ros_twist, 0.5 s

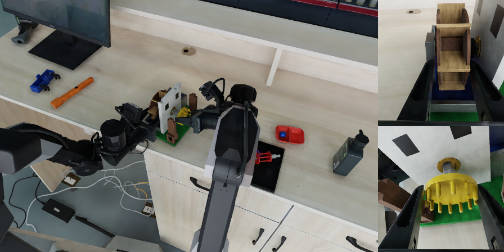R 402 -214 67, 24 91 -33, 86 -36 -37, 54. L 398 -125 62, 93 -36 -2, -36 -93 0, 38. Camera -140 -330 704, 62 11 -78, 20 -98 2

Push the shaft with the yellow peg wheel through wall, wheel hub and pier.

right_twist: {linear: {x: 0.007, y: 0.017, z: -0.003}, angular: {x: 0.00, y: 0.00, z: 0.00}}
right_gripper: {position: 0.042}
left_twist: {linear: {x: 0.000, y: 0.000, z: 0.000}, angular: {x: 0.00, y: 0.00, z: 0.00}}
left_gripper: {position: 0.038}
